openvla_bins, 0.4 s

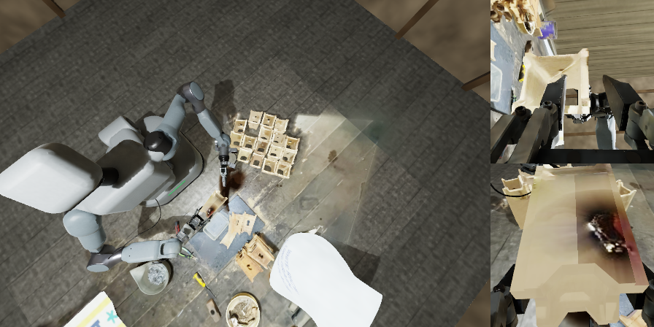R -228 290 1077, 59 -60 54, 77 62 -16, 67. L -133 137 1068, 3 98 -18, -7 -17 -98, 36. Camera 1449, 0 -17 -98

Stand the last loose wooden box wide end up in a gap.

128 128 127 128 128 128 65 129 134 127 128 128 128 91
